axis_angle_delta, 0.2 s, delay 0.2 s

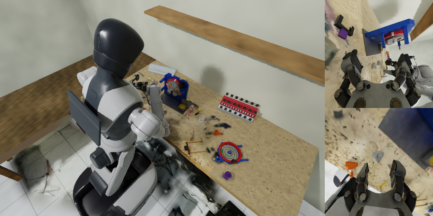R 399 85 91, 29 20 -93, 68 -73 5, 63. L 469 272 121, 74 -65 -14, -11 -33 94, 103. Camera -269 -590 1164, 47 43 -77, 67 -74 0

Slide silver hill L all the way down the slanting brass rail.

right position: 0.0 0.2 -1.6; rotation: -0.33 0.94 -0.09 4.4; gripper: 6.4
left position: 0.0 0.0 0.0; gripper: 10.2
